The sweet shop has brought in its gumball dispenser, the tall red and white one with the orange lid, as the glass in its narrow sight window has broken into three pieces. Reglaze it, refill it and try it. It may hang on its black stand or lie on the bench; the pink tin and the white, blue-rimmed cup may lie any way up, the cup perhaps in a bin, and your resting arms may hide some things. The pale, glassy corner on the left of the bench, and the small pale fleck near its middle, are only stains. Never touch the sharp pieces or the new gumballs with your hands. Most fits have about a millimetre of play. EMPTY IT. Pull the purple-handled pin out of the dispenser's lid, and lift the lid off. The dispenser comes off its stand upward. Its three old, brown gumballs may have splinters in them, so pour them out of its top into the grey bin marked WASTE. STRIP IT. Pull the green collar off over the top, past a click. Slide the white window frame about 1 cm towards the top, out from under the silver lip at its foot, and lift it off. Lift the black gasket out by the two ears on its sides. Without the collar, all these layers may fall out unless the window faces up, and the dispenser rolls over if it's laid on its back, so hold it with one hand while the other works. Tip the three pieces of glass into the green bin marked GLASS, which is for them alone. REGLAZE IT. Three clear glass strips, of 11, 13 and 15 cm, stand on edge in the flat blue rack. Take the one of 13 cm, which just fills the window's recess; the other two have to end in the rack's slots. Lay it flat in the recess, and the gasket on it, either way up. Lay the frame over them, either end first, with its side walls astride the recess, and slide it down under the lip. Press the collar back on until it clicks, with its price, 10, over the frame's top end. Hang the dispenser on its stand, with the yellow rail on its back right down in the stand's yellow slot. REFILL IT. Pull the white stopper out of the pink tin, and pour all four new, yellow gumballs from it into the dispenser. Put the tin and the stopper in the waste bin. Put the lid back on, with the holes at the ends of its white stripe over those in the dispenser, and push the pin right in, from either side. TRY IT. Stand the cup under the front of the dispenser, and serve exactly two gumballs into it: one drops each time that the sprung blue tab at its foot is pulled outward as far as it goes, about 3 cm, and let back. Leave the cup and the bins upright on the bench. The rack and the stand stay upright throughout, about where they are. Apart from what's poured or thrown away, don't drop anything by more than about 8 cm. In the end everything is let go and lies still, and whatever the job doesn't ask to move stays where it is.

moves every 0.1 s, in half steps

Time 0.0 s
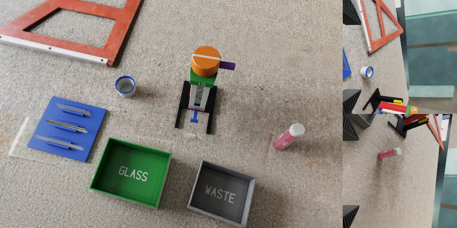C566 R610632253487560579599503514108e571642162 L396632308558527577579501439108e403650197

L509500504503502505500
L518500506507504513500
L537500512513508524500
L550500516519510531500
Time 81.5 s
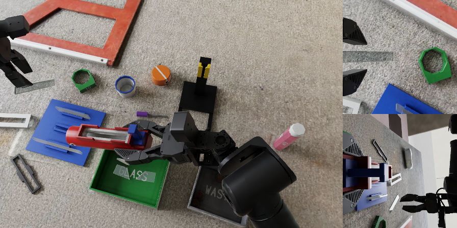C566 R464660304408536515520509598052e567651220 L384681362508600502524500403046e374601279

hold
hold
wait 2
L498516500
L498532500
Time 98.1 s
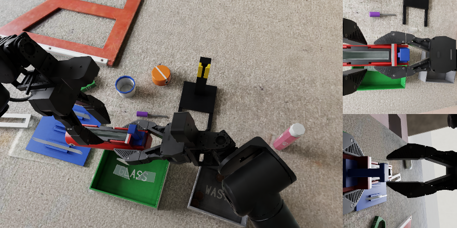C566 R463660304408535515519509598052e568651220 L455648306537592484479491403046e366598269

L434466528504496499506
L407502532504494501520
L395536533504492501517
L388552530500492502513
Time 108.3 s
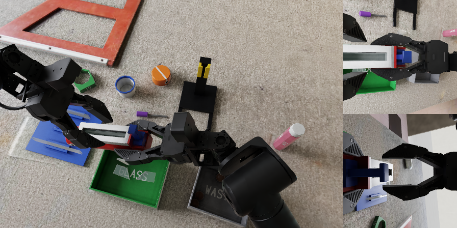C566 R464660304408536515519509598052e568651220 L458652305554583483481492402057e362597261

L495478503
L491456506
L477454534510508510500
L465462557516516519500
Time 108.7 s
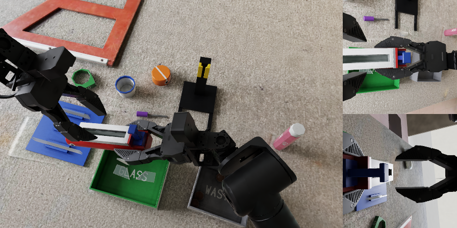C566 R463660304408536515519509598052e568651220 L454646309548586483476494403057e363599264

L461494578522524526513
L455524596530530534513
L452544598531534540521
L450546601531536540515
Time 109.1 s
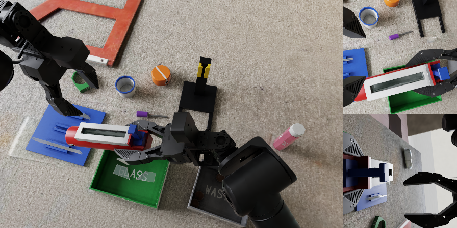C566 R463660304408536515519509598052e568651220 L444650329521598496455506411074e372606274

L448554601529534541510
L448562599529532539500
L450570592526532537500e524496528
L450574591526532537500e522496524
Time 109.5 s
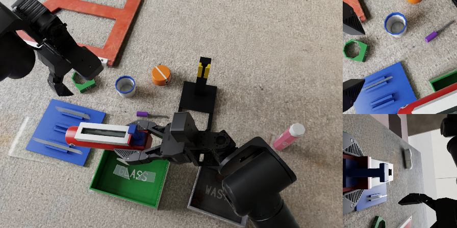C566 R463660304408536515519509598052e568651220 L433663350494598517432509427081e378608280

L451572584526530537500
L457574575524526534500
L464562561518522527500
L470552549513518522500
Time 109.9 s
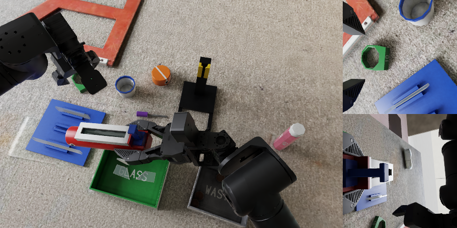C566 R463660304408536515519509598052e568651220 L425676365478591536419503442081e382610283

L477534538512512516500
L485526524506508511500
L492514510503504505500
L496506501
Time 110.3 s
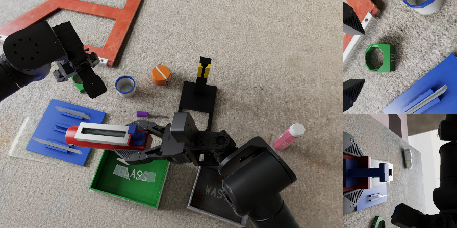C566 R463660304408536515519509598052e568651220 L423680369474587541416500446081e384611284

hold
hold
L496502501
L496502501
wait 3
L496516501
L496532501
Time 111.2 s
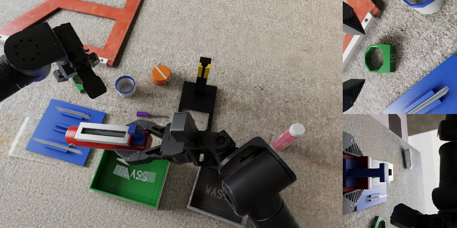C566 R463660304408536515519509598052e568651220 L422682370474587542416501446081e384612284

L495548497
L497554497
L497544497
L500532498
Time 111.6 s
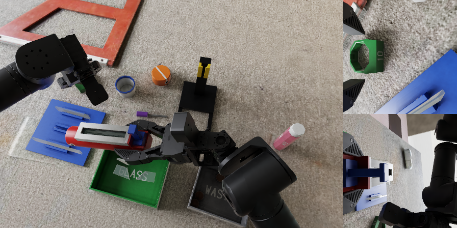C566 R463660304408536515519509598052e568651220 L422691370474587541416500446081e385614284

L502514500498498500466
L500506498498498500466
L500500500500500500473
L502500500500500500486
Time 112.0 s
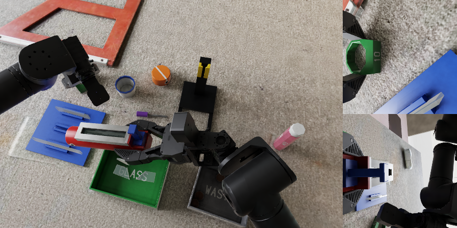C566 R463660304408536515519509598052e568651220 L422692370473587541416500446062e386615284

L502500500500500500486
L502500500500500500486
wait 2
L500478500
L500456500
L499438488493496487490
L500434473484490475490
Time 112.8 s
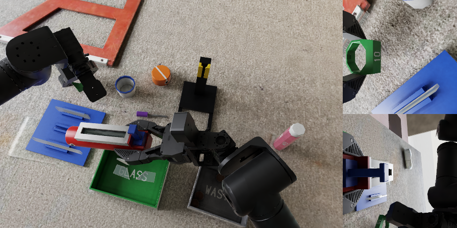C566 R463660304408536515519509598052e568651220 L422685366478591535417501444062e383612283

L495442458476482464490
L496456444470480455490
L490462437465476450490
L489464431462474449490
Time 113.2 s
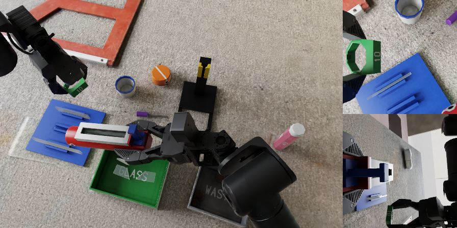C566 R463660304408536515519509598052e568651220 L423676353507599510429513431062e376607278

L489468431462474447490
L487474429462476447490
L485482430462474449490
L487488429460474449490
